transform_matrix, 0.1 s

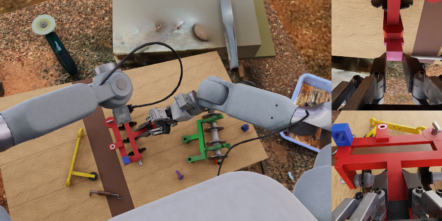R 373 9 204, 0 87 -50, 100 0 0, 18. L 512 32 257, 35 1 -94, 0 100 1, 20. Camera 101 9 1213, 30 -11 -95, -35 -94 0
right matrix: 0.000 1.000 -0.002 0.373 0.501 0.001 0.866 0.009 0.866 -0.001 -0.501 0.204; gripper: 0.018
left matrix: -0.938 -0.005 0.346 0.512 -0.002 1.000 0.008 0.032 -0.346 0.007 -0.938 0.257; gripper: 0.020

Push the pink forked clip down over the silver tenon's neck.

right matrix: 0.000 1.000 -0.001 0.373 0.501 0.001 0.865 0.009 0.865 -0.001 -0.501 0.204; gripper: 0.000
left matrix: -0.938 -0.006 0.346 0.512 -0.004 1.000 0.009 0.031 -0.346 0.007 -0.938 0.252; gripper: 0.000
